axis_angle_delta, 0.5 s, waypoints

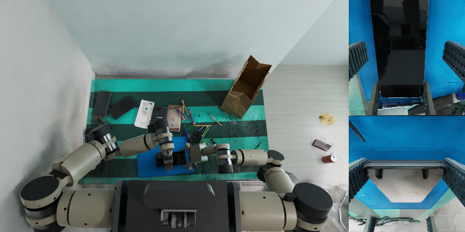R 215 -35 20, -6 51 -86, -99 -11 0, 72. L 214 39 53, 0 0 -100, 99 11 0, 76. Camera 72 13 1226, 30 0 -95, 2 -100 1

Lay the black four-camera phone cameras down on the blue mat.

right position: 0.0 -0.1 -0.4; rotation: -0.99 -0.14 -0.01 2.4; gripper: 6.0
left position: -0.5 -0.3 -0.2; rotation: -0.03 -0.04 -1.00 0.5
